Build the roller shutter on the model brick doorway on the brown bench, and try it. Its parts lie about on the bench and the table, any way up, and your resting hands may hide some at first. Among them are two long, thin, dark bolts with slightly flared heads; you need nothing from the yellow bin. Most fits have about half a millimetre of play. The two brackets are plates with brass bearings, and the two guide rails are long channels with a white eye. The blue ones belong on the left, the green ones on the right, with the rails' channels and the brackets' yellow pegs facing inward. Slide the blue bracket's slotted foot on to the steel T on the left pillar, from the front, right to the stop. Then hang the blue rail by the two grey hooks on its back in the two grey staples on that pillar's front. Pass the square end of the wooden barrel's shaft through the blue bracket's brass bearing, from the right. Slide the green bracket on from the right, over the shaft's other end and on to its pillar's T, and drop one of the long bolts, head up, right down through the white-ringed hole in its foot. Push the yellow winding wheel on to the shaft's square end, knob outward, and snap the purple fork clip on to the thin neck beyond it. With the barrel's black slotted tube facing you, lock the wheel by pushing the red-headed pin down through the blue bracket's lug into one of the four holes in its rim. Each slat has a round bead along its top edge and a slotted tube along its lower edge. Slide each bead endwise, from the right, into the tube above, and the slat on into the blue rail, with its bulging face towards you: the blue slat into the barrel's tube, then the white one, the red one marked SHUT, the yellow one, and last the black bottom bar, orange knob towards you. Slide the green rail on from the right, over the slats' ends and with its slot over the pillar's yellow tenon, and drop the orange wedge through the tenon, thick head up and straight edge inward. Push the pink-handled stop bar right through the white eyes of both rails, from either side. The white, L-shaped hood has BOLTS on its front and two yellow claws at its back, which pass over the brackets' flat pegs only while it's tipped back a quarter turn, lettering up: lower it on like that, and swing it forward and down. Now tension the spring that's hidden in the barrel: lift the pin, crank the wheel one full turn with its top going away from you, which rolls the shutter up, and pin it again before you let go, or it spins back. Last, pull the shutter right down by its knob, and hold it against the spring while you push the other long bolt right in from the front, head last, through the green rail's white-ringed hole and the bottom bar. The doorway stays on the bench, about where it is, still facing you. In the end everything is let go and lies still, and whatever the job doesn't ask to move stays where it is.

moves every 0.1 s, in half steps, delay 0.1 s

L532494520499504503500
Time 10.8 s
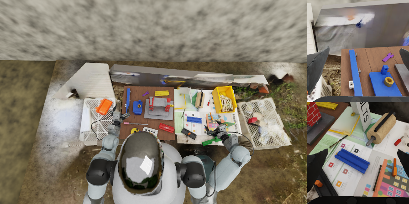C571 R602785304470558576593501537092e568764182 L440783339517529594599497483093e414761181

L564488543495508504500
L606476565497512508500e486560602
L630470574499516512500e490566629
L649472563503522516500
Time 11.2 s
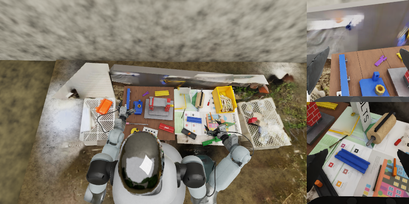C571 R602785304470558576593501537092e568764182 L451782347519533593598501479093e413767191

L651476553507520519500
L658484532512524521500
L661486519516528525500e495520608
L659494496521530530500e483510601
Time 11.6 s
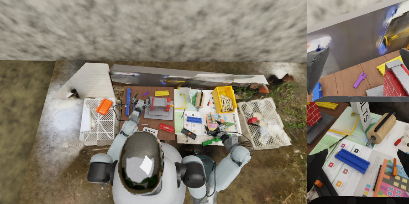C571 R602785304470558576593501537092e568764182 L486776358530531590591519463093e416777217

L656492480525532535500
L650500452527536534500
L640502436530538535500
L614522413532540531500
